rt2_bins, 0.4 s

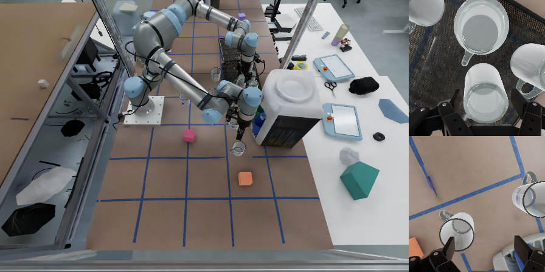R 620 -632 136, 0 -1 -100, 34 94 -1, 87. L 691 -145 75, 0 0 -100, 50 -86 0, 76. Camera 432 -1123 1004, -2 48 -88, 100 0 -2

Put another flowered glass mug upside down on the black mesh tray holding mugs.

0 127 123 126 128 128 128 1 128 128 128 128 128 128 32
